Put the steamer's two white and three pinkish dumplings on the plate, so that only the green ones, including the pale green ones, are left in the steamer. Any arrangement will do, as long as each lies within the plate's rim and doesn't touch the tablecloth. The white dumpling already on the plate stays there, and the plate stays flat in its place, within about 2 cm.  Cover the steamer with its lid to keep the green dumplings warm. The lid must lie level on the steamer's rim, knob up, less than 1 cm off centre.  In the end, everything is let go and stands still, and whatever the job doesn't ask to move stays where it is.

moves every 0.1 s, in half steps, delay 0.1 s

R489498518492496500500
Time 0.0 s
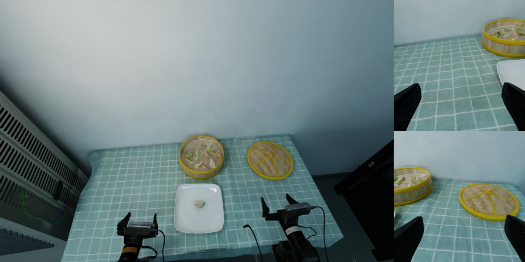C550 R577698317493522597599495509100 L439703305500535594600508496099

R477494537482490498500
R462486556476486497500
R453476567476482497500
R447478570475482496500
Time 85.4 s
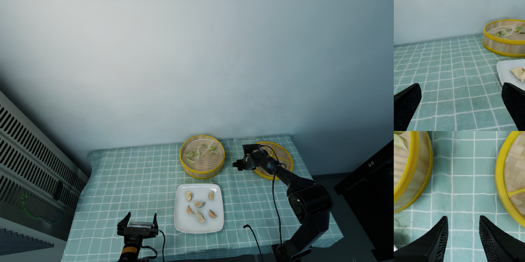C550 R555714367495592539600504505038 L439703305500535594600508497099

R585500534509510495500
R585500534509510495500
R583502535507510496500
R582502536507510496500
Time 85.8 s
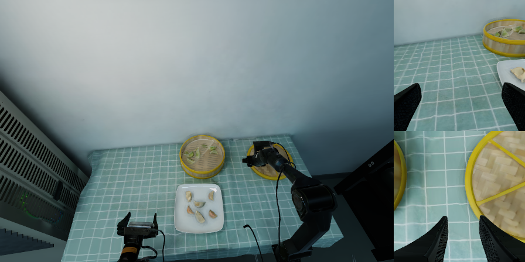C550 R569713372500591542600501499038 L439703305500535594600508497099

R582500539507510496500
R583498541509510498500
R580498541509510498500
R557500530506508497500
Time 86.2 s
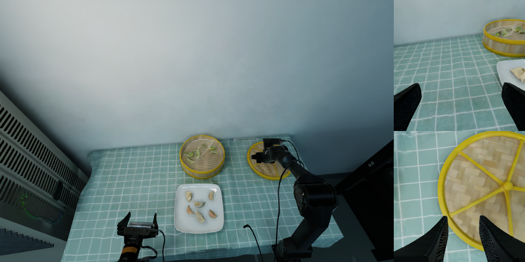C550 R582714377504589545600499493038 L439703305500535594600508497099

R548500526506506497500
R544500525506506497500
R546500523506506497500
R541500522506506497500
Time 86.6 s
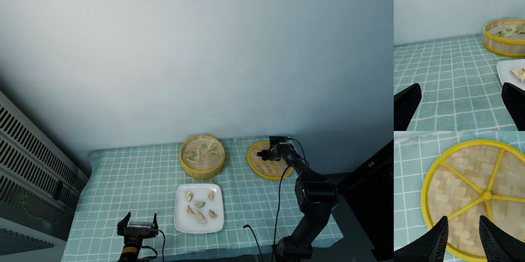C550 R590714380507588546599498489038 L439703305500535594600508497099

R526500517504504499500
R522502515
R520504517504502499500
R522506515
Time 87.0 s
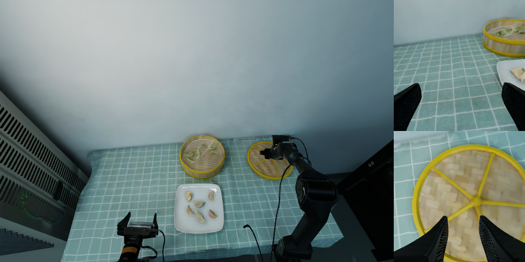C550 R593714382508588547599498487038 L439703305500535594600508497099

R522506515504504499500
R522504515
R523504517504504499500
R519502515
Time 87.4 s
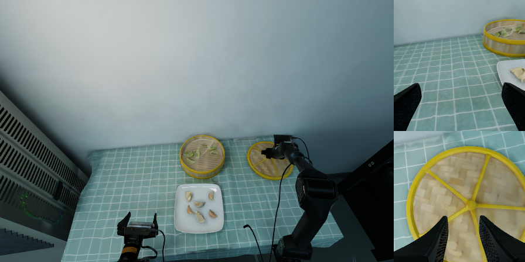C550 R596715384509588547599498486038 L439703305500535594600508497099

R514502512
R510500508
R508500506
R507500507
R507500507
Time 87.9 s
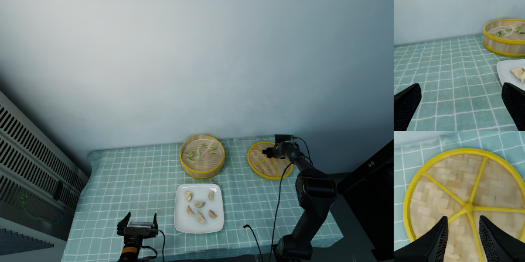C550 R597715384509588547599498485038 L439703305500535594600508497099

R505500506
R504500504
hold
hold
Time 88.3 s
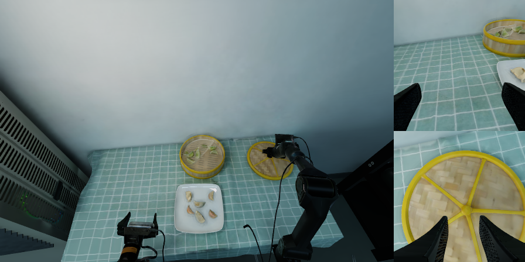C550 R598715385510587548599497485038 L439703305500535594600508497099

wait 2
R504512504
R508524509
R509534513500502500495
R508532515500502500495
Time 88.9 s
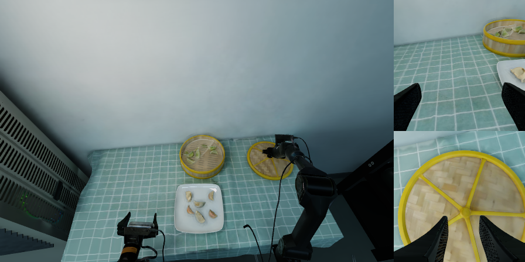C550 R599717386510587548599497485037 L439703305500535594600508497099

R505526514
R505520512
R504512507
R503512506
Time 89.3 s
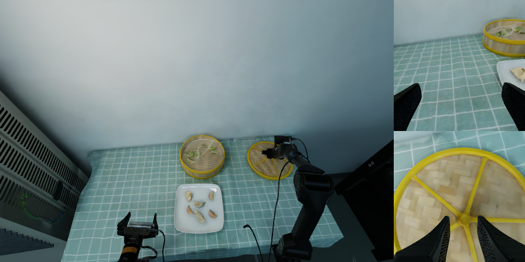C550 R599722388510587548599497484033 L439703305500535594600508497099

R501512507
R501514510
R501514510
R501510507
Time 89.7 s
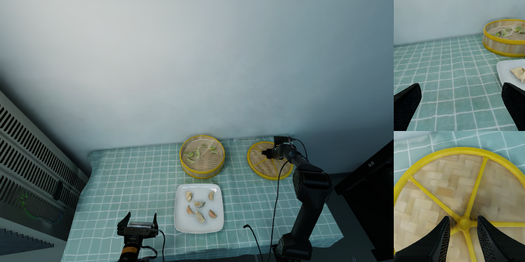C550 R600724389510587548599497484033 L439703305500535594600508497099

R500504503
hold
hold
hold
R500500500500502500468
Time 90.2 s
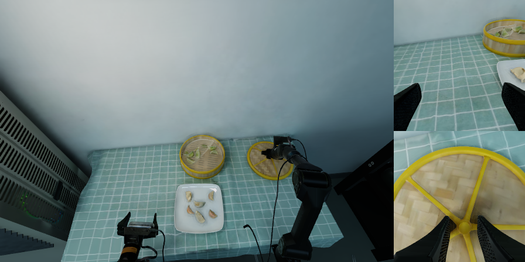C550 R600725390510587548599497484033 L439703305500535594600508497099

R500500500500502500468
R499500501501502501483
R499500501500500500487
R499500501500500500487
